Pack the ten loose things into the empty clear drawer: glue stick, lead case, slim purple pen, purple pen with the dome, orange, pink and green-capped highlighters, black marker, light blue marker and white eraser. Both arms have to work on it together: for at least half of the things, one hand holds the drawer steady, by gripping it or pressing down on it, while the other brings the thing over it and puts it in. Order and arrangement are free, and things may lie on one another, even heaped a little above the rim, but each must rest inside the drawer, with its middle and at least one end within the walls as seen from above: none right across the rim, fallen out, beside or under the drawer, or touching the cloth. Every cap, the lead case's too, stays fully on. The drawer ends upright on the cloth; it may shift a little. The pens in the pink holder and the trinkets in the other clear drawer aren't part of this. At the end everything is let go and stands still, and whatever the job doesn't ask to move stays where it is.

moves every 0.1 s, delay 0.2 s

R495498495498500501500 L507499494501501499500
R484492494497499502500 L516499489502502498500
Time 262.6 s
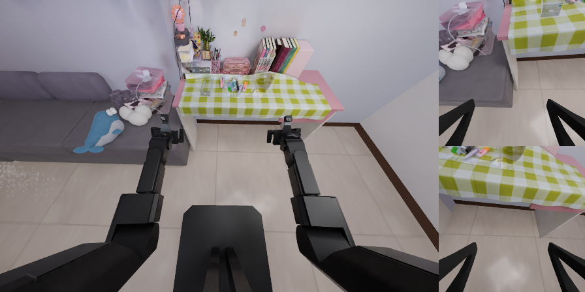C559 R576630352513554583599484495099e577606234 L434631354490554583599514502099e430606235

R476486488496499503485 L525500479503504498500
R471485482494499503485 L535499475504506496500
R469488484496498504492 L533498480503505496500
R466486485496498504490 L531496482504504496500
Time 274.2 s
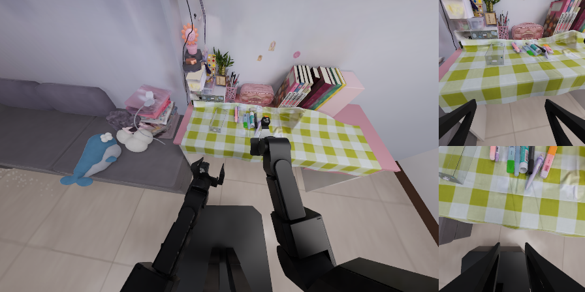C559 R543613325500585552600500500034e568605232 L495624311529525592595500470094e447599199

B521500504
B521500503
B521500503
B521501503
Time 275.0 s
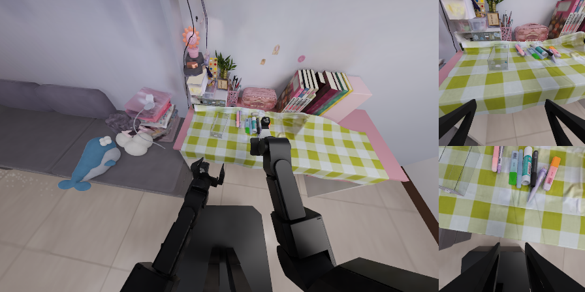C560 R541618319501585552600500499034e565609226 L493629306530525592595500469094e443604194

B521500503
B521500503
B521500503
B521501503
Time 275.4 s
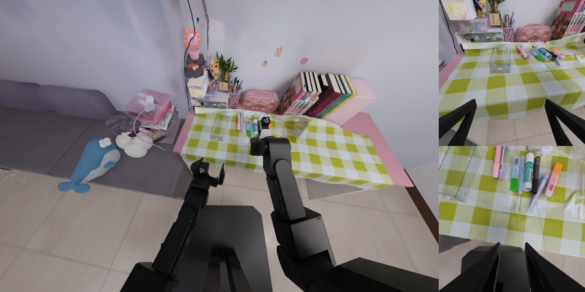C559 R544618320501585552600500499034e567610227 L495629307530525592595500469094e446604195

B521501503
B520501503
B520501503
B520500503
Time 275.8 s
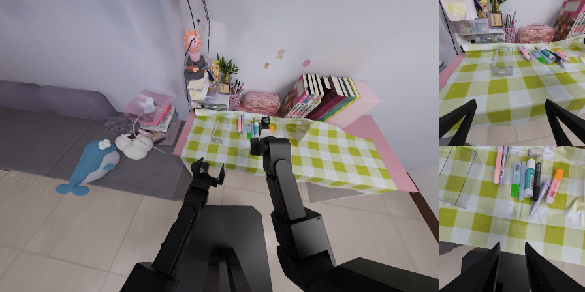C560 R536619321501585552600500499034e560611228 L487630308530525592595500469094e438605196

B521500503
B521500504
B521500504
B521501503
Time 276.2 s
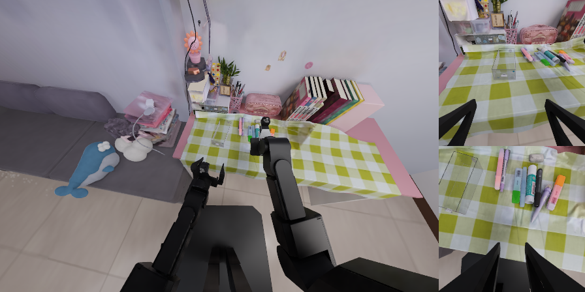C559 R540616321501585552600500498034e563608228 L492627308531525592595500468094e442603197

B521501503
B521501503
B516501502
B511501501
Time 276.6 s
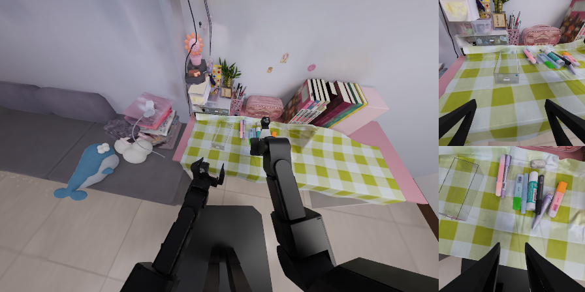C559 R539616321501585552600500499034e563608228 L491627308530525592595500469094e442602196

B506501501
hold
hold
hold
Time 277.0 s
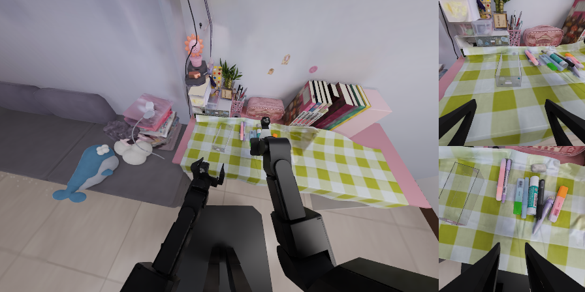C559 R541616320501585552600500499034e565608227 L493627307530525592595500469094e444602195

hold
R504503506497501500500 L502503507
R509506513495502500500 L503507515
R517509525494504500494 L504511522
R524511532493505500494 L506515524
R524512529493505499500 L507516519
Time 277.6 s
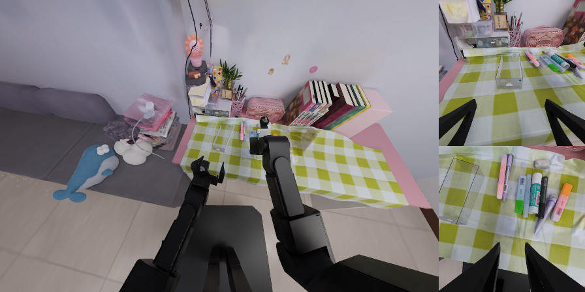C559 R542618323500588547600501499032e566607232 L493627311530524592595501469094e444603199

R524513529492506499500 L506516518e501505523
R523515529491506500500 L505516519e500505525
R524514532491506500500 L507515520
R525514531491505500492e512488536 L506515516
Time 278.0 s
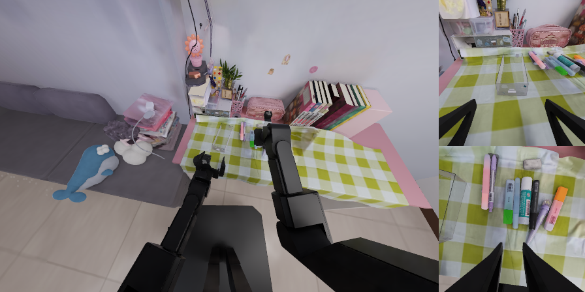C559 R550623333502592538600500492028e568605243 L495631319529523593595500470094e445605206

R524515530491505500492e511486536 L505515513
R526514529491506499495 L505514511
R520512525492505500500 L505510508
R516510520493504500500 L505506504e498500509
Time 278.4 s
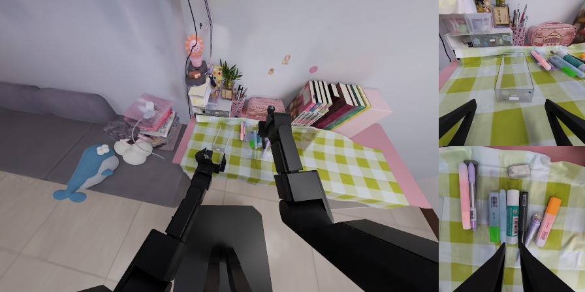C559 R558628344504596527599499487019e571601255 L495635324529524593595502469094e445607213

R514508515494504500500 L505504501e496500506
R509509509496503501500 L506504500
R504509504 L500505500
R502510500 L499506500
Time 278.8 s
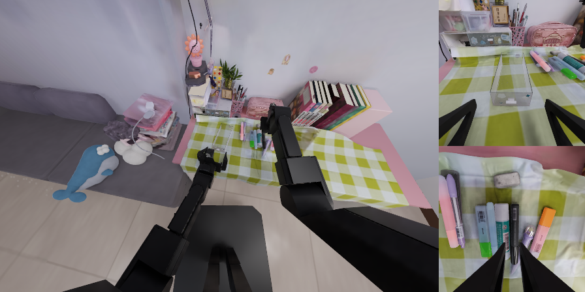C559 R562631350505598520599498483019e572598263 L497634325530524593595500469094e445607215

R501509500499501502500 L498505500
R500510499 L498503500
R501510498
R499510498
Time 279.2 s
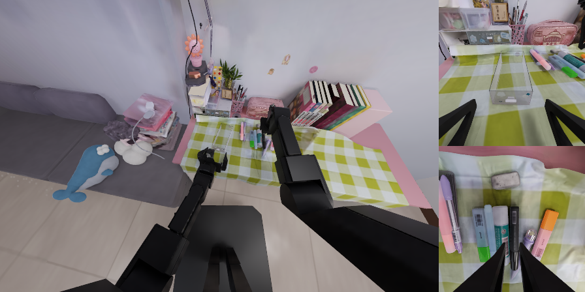C559 R562634350504598520598499483019e572598263 L497636325530525592595500469094e445607216

R499508498 Le494499504
R498506498e503499501 Le494499504
R498503499e503498502
R502502499
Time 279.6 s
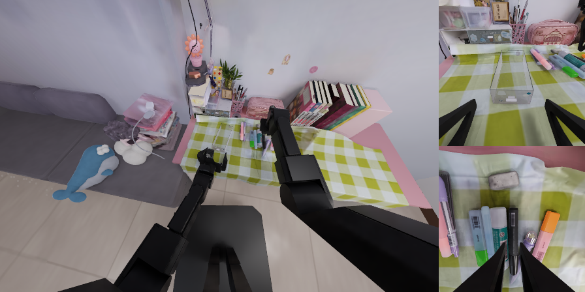C559 R562636350503598520598501482019e573598263 L497636325530525592595500469094e444607216

R501502499
R500502499
hold
hold
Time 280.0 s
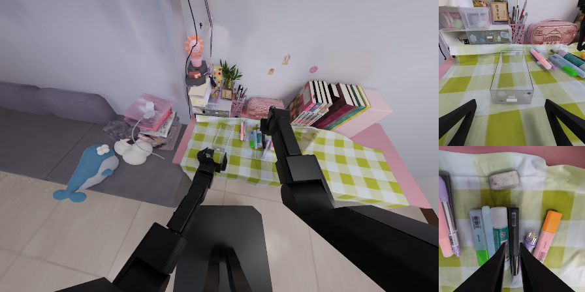C559 R563636350503598520598500482019e573598263 L497636325530525592595500469094e443607217

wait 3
R502501499 L503501506
R504503497499499500500 L505503511
R504507497 L507504518500501500493
R503511498 L508502519500501499493
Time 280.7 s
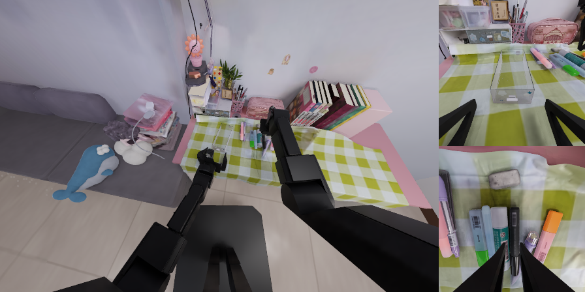C559 R563636350503598520598500482019e573598263 L497637327530525592595501469094e443607219

R500512497 L510502516
R499509496 L510501509
R499509497 L509501507
R498510497 L508500507e501500512
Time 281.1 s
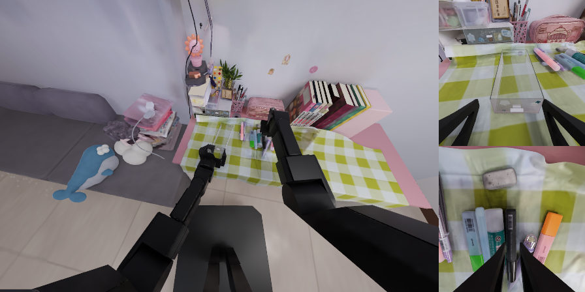C559 R564639350504598520598499482019e574597263 L497639332530525592595502469087e444607224

R498512496 L509498509e501500514
R498510496 L509497509
R497510496 L503499505501500500495
R497511496 L501500502500500499495
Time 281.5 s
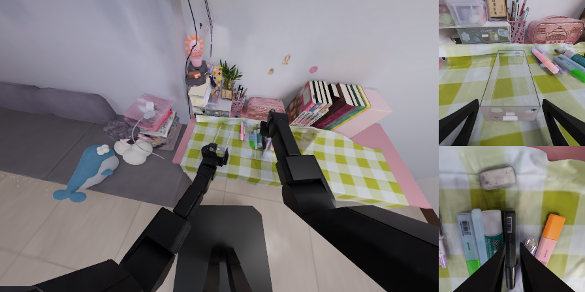C559 R564642351504598520598499482019e574597263 L500639335531525592595500468087e445607227

R497510495e504500498
R496507495e504500498 L502498501500500499478
R500504496 L502498501500500500478
R501503497 L502498501500500500489
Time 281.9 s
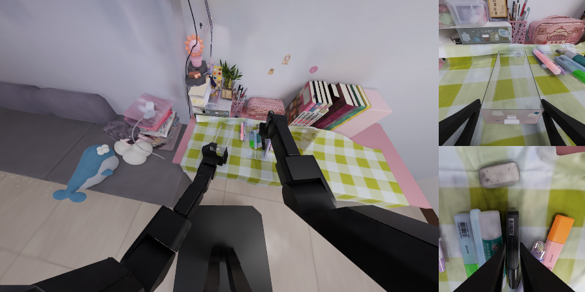C559 R563644350503598520599500483019e574597263 L500640335531525592595500468072e445607228

R501503497 L501498501500500500490
R501503497 L501499501500500500490
R501502497500501500481 L501498501
R501502497500501500481
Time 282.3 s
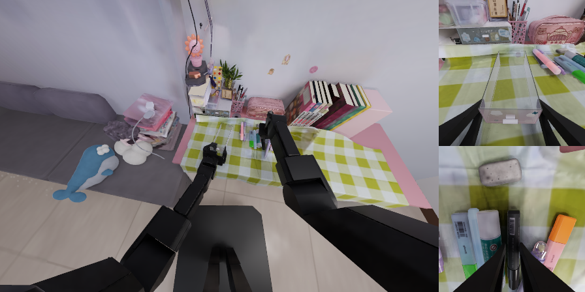C559 R563644350503598519599500483019e575597263 L500640335531525592595500468071e445607228

R500502497500500501486
R500502497499500501486
R500502497499500500486
R500502498
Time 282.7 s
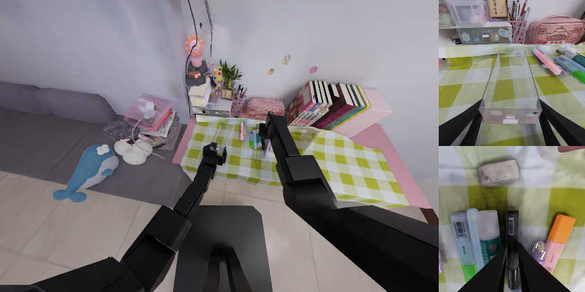C559 R564644350503598520598500482015e575597263 L500640335530525592595500468071e445607229

R500502498
R500502498
R500502498
R500502498
R500501498
R500501498
R500493498
R500484499
R499465503
R498449507503500500490
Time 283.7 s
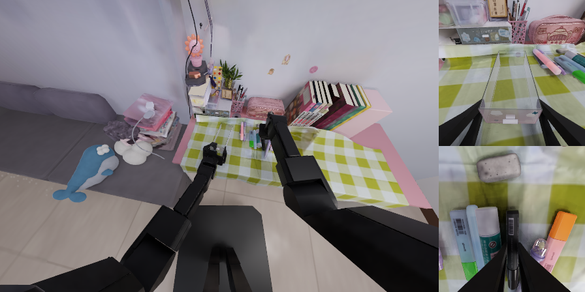C559 R563644348502599516598501483015e575597263 L500640335530525592595500468071e445607229

R484450515507501500490
R470461517507501499490
R462472514504500500490
R455477515504499501490
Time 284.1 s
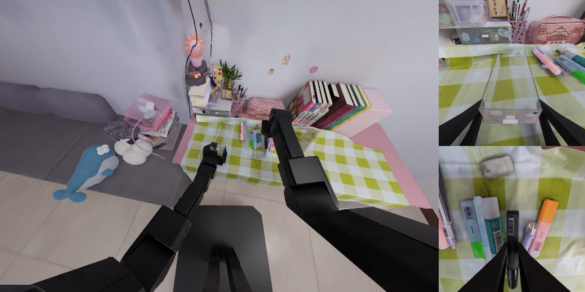C559 R563635345505599514597498477015e576597264 L500639335531525592595500468071e445607229

R466475520506497494490e492486527
R464480518505502500490
R455484515504499500490e470495519
R449485514504500501490e464496518
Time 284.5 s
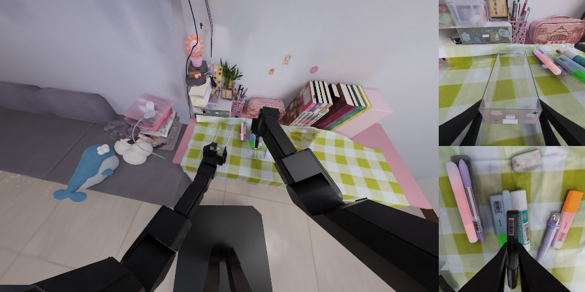C559 R549633346506599515597498475015e575594269 L500639335531525592595500468071e445607229

R449484515504500502490
R453483517504500501490
R454483516503501501490
R453483514503501501490
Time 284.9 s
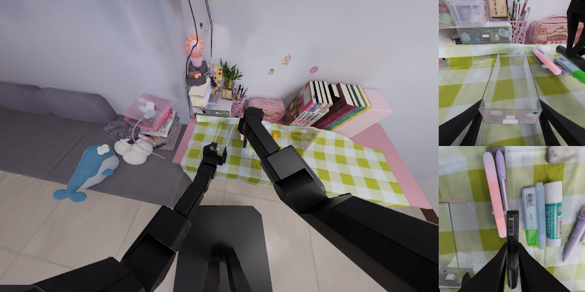C559 R533633347506599515596499472015e565593273 L500639335531525592595500468071e445607229

R467483513504499500490e484485521
R472483514504499500490e488484521
R474482516504499499490
R476484516503501500490
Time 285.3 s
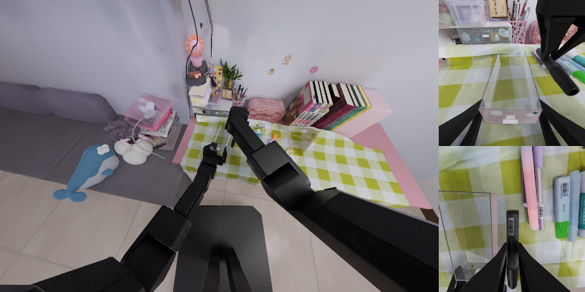C559 R520633347505599514596499472015e556592277 L500639335531525592595500469071e445607229

R471483513504500501490
R474482513504499501490e489483519
R481482513504499500490e496482521
R487483514504498498490
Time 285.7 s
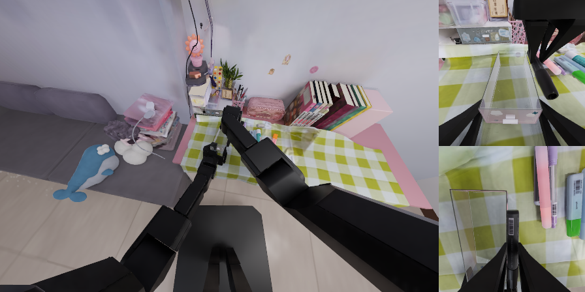C559 R514634348505599515594500467015e552589280 L499640336530525592595500469071e445607229

R489489512503499499490
R489490512
R484488511503499501490e495485516
R484489510503500501490e496484517
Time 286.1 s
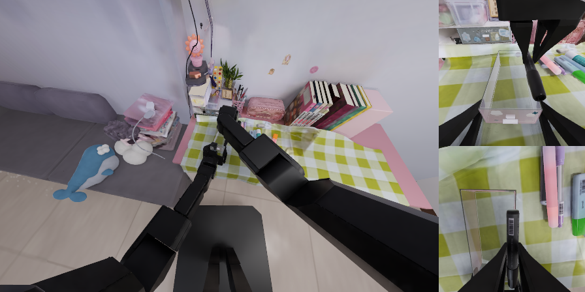C559 R512634349508599515595497468015e552587283 L500640335530525592595500469071e445607229

R492484514505498498490
R494485512503499500490
R495485512503499500490
R495485512503499500490
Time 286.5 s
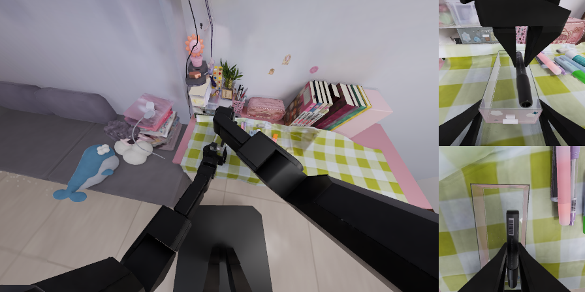C559 R509635349507599515595498468015e550585285 L500640335530525592595500469071e445607229

R495484513504499501490
R495483513504499501490
R496486510503499500490
R497492506
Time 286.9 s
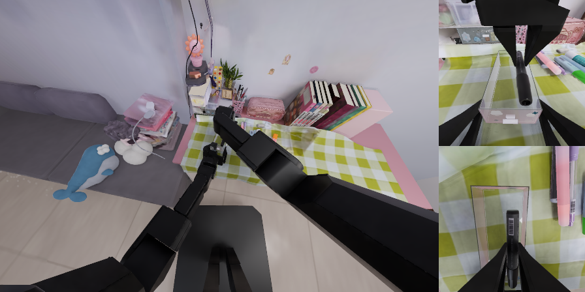C559 R509633350507598516595499468015e550584286 L500640335530525592595500469071e445607229

R498496502
R498497501
R498498500
R499499500
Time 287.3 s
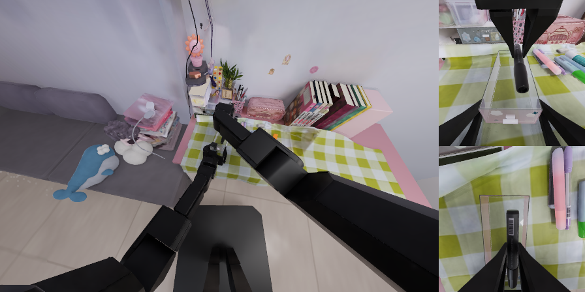C559 R509632352507598517595499469015e550582288 L500640335530525592595500469071e445607229

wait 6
R496503505497501501490
R494507510495501502490
R495513508496501502490
R502517503497502501490e497494505
R506521496497503500490e502497503
R509515500499501497490
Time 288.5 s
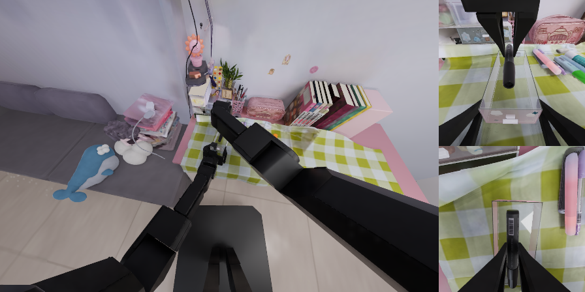C559 R505635354502599513595502469015e547580290 L500640335530525592595500469071e445607229

R507508501
R507508501
R505509500
R504510499
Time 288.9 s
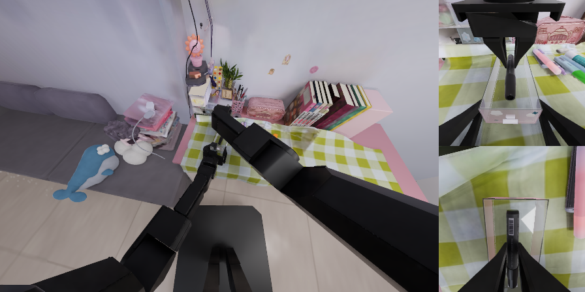C559 R506639354505599514595500469015e546580290 L500640335530525592595500469071e445607229

R502510499
R500510498e501497503
R500507498499502501514e502496504
R506502501501500498507
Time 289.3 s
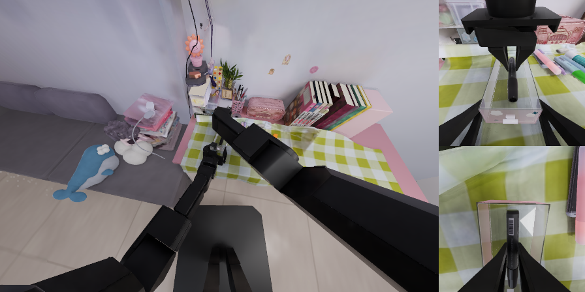C559 R505642354503599512595501468015e546579290 L500640335530525592595500469071e445607229

R507501502500500499506
R505501500
R504501500
R504501501
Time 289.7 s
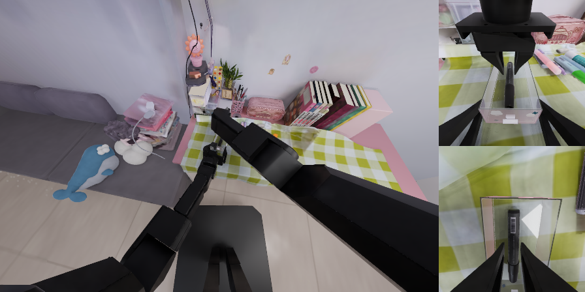C559 R505642354504599513595500469022e546579291 L500640335530525592595500469071e445607229

R503501500
R503500500
R503500501
R504501501
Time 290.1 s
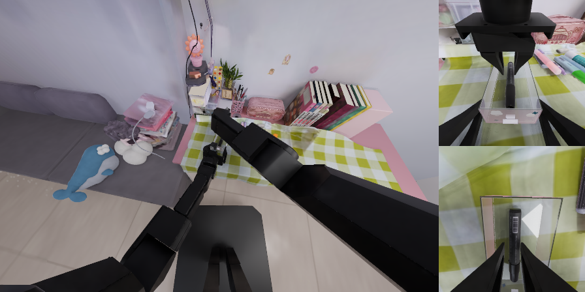C559 R505642354504599513595500469022e546579291 L500640335530525592595500469071e445607229

R503501500
R503500501
R502500501
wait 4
R501492499
R500484497
R508474498
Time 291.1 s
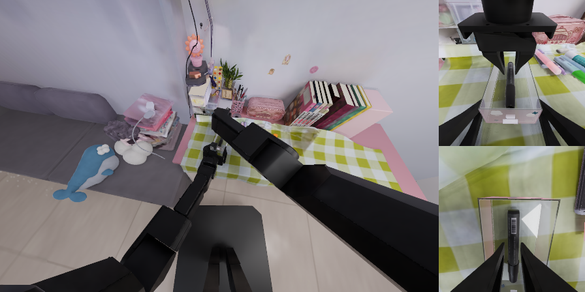C559 R505642353504599511595500468022e547578291 L500640335530525592595500469071e445607229

R514468499503496500500
R526478501503494500500
R533490500502494500500e544495503
R533497498501494500500e541494501
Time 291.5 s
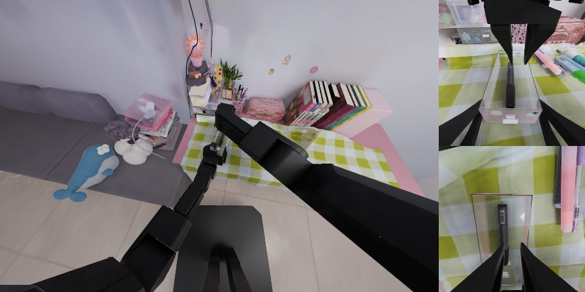C559 R512634352504599511595499470022e556578292 L500640335530525592595500469071e445607229

R535496499502493498505
R532495499502494500505
R529498496501494500500
R531501493499495500500e534494495
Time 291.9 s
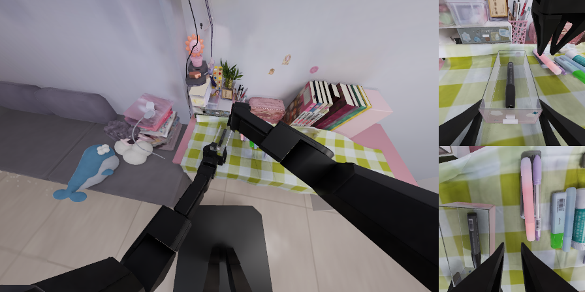C559 R527632353504599512597499476026e572576292 L500640335530525592595500469071e445607229

R532501494499495501500e535491495
R534501495500494498500
R533499496500495499506
R530500495500494500506
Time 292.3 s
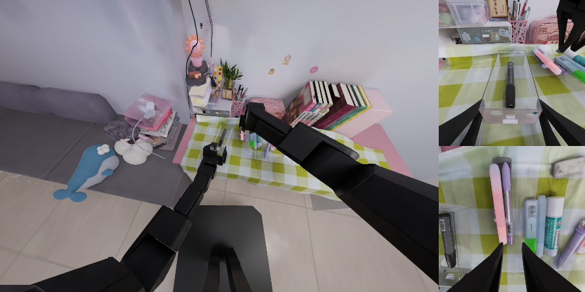C559 R542633352504599511598498482026e585574289 L500640335530525592595500469071e445607229

R529501494499495501500
R527501494e525489494
R521500496e520489496
R517501495501498498500
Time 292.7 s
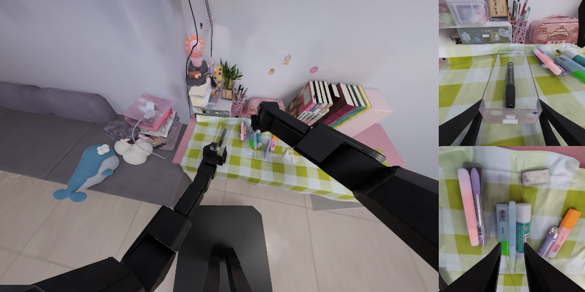C559 R553632351501600510599500487031e595571287 L500640335530525592595500469071e445607229

R504502499
R495507498500498501500
R493510496
R494512495e497500502
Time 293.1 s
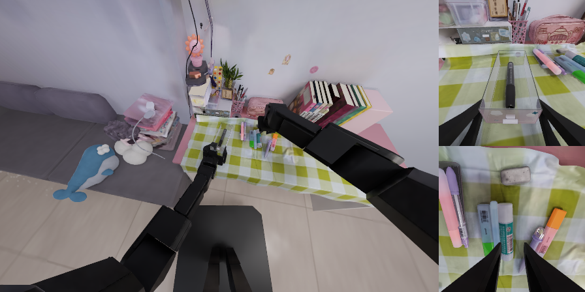C559 R559633350503599511599498488031e600569285 L500640335530525592595500469071e445607229

R495513495498499502500e498499502
R496512495
R495508499
R494507498
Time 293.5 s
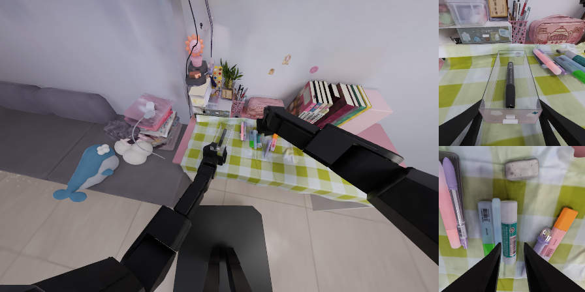C559 R558637349501600510599500488031e599569285 L500640335530525592595500469071e445607229

R495505497
R496504496
R495504496
R494504496
